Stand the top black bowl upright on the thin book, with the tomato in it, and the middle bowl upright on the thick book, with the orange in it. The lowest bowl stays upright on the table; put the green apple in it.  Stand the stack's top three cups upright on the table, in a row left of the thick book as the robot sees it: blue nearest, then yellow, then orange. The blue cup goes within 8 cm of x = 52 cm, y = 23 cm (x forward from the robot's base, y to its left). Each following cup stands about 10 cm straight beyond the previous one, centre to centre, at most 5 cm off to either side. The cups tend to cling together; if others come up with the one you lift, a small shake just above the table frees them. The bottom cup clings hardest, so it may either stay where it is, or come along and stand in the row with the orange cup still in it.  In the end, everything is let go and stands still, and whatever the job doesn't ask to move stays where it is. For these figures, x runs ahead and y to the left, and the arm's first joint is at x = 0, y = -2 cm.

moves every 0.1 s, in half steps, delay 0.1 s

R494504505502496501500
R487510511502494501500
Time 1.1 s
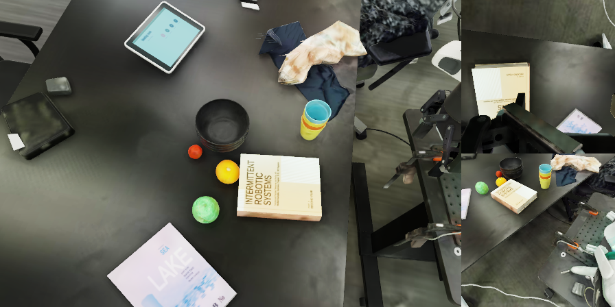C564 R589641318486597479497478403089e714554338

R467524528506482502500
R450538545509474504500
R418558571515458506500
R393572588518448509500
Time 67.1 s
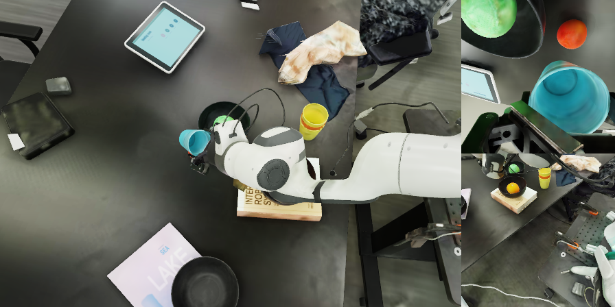C564 R472710365448564556450530419080e613627314

R468558536
R476548522
R488538506
R503522482
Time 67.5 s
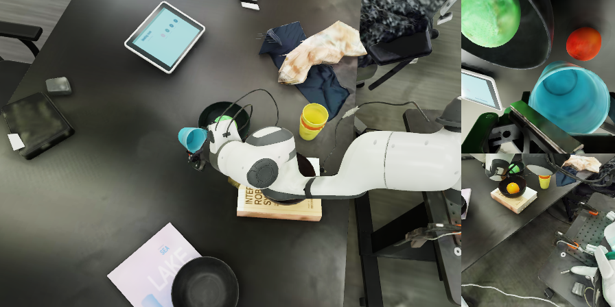C564 R470717370449564558450532420080e611635319

R513512465
R522504457
R533502455
R541500458
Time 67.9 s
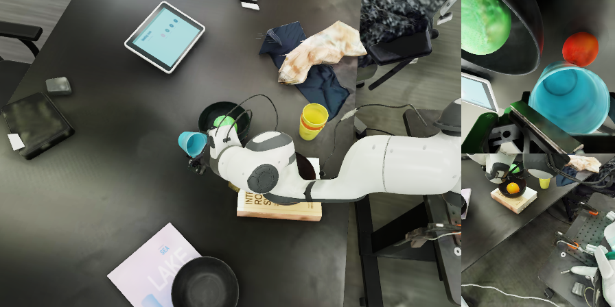C564 R471719365448564557451532419080e612636318

R546494462
R547490463
R550490465
R549490467
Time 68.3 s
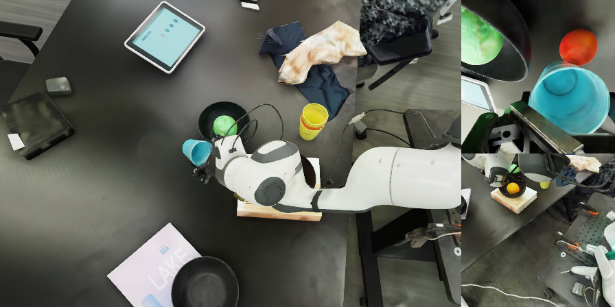C564 R475720360448563558450533420080e613633311

R547490470
R538490478
R530490490
R522490497
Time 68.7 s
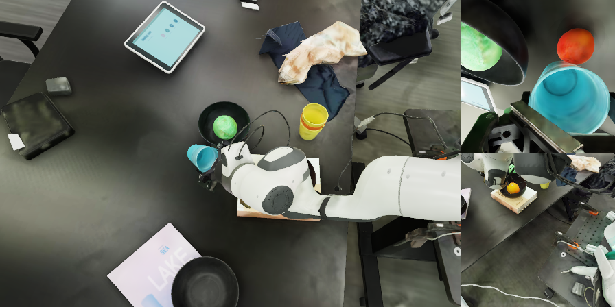C564 R479720356449563558450533420080e615630306

R518492499
R516492499
R515492496
R514492495
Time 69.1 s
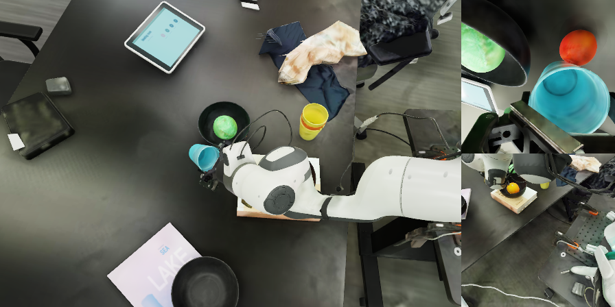C564 R479720357449564558450533420080e615630305

R513492492
R513492492
R513492492
R512492494
R514492495
R514494498
R514496501
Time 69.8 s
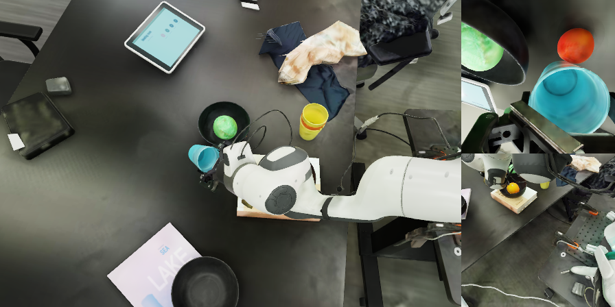C564 R479719356448564557450532419080e616629305

R514498501
R514500501
R514500501
R513500502
R513500502
R513498502
R513498502
R513498502
R512498501
R512500501
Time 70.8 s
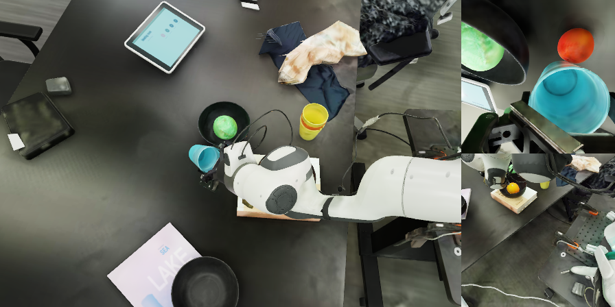C564 R479719356448564557450532419080e616629305

R512500501
R510500500
R510500500
R510500500
